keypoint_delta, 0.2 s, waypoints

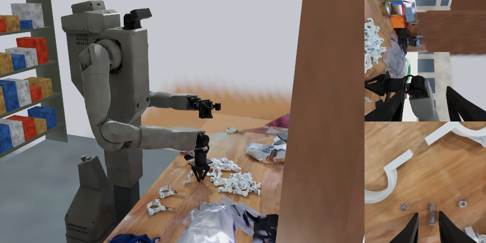R 90 866 1549, 1 100 0, 79 0 61, 23. L 160 626 1849, 39 0 -92, -1 -100 0, 49. Camera 883, 0 34 94, 100 0 0

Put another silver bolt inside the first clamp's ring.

R500504500518500514482500486 L501500501499495499498504499
